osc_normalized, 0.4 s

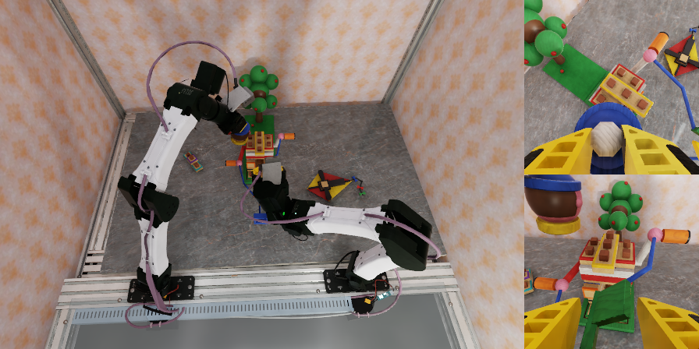R 297 -36 205, 96 10 -25, 10 -99 1, 46. L 414 44 298, 37 -50 -78, -81 -58 -2, 22. Camera -175 4 956, 52 -3 -85, -5 -100 0

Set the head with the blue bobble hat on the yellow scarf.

[0.000, 0.000, 0.000, 0.000, 0.000, 0.000, 0.02, 0.036, -0.210, -0.048, -0.064, -0.006, 0.074, 1.00]
